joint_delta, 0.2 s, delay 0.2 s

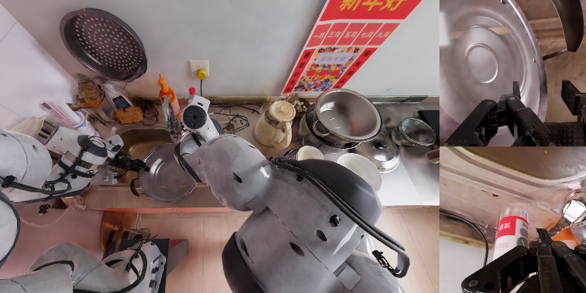R joints 72 33 -35 -117 12 174 8, 588 107 134, 52 13 -84, -38 92 -9, 0. L joints -32 4 48 -152 -42 136 55, 362 341 69, -4 -44 -90, 8 90 -44, 51. Camera 131 4 825, 42 -2 -91, -2 -100 2

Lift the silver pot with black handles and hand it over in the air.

R422367573450498440413501 L499502499499492503501460
